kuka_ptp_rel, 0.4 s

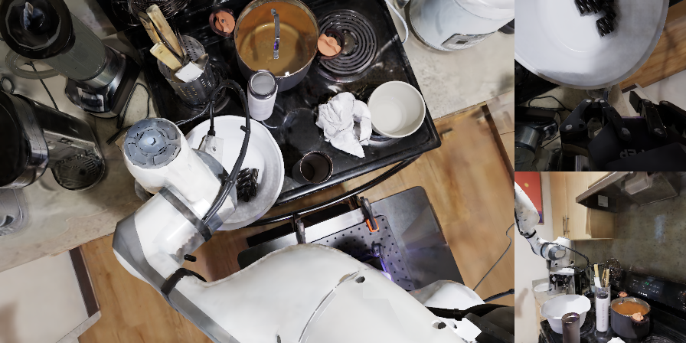R joints 24 6 10 -129 18 138 -44, 437 347 203, -7 24 -97, -90 41 16, 43. Camera 351 167 916, 6 -3 -100, -37 -93 0

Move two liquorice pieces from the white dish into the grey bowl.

PTP_REL {A1 -4.40, A2 3.73, A3 -0.50, A4 -5.81, A5 11.71, A6 2.72, A7 -32.93}
GRIP(42.3)
